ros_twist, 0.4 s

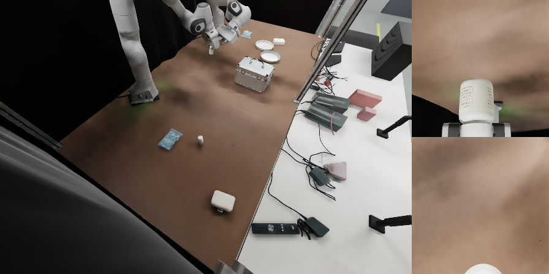R 255 -42 220, 13 24 -96, 88 -48 0, 29. L 288 17 250, -40 -75 -53, 88 -47 0, 75. Camera 865 -1144 872, -28 48 -83, 85 52 2

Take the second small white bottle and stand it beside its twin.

right_twist: {linear: {x: 0.000, y: 0.000, z: 0.000}, angular: {x: 0.00, y: 0.00, z: 0.00}}
right_gripper: {position: 0.024}
left_twist: {linear: {x: 0.007, y: 0.016, z: 0.019}, angular: {x: 0.00, y: 0.00, z: 0.00}}
left_gripper: {position: 0.078}
